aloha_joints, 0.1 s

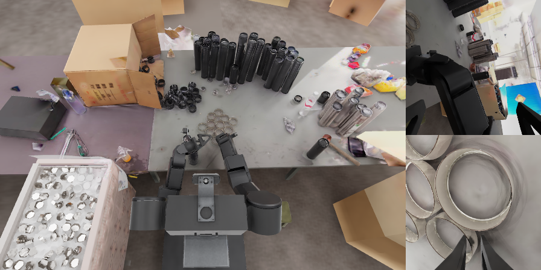R joints -38 -4 10 -46 -61 -53 34, 573 -115 18, 37 19 -91, -78 -46 -42, 15. L joints 13 2 -12 108 69 21 -57, 441 -14 293, 52 -84 -16, -21 -31 93, 99. Camera -153 15 1311, 52 -1 -85, -1 -100 0
[0.223, 0.039, -0.217, 1.888, 1.197, 0.374, -0.988, 0.99, -0.659, -0.074, 0.179, -0.804, -1.067, -0.934, 0.589, 0.15]

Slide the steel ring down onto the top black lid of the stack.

[0.223, 0.039, -0.217, 1.888, 1.197, 0.374, -0.988, 1.00, -0.663, -0.069, 0.226, -0.787, -1.161, -0.930, 0.541, 0.10]
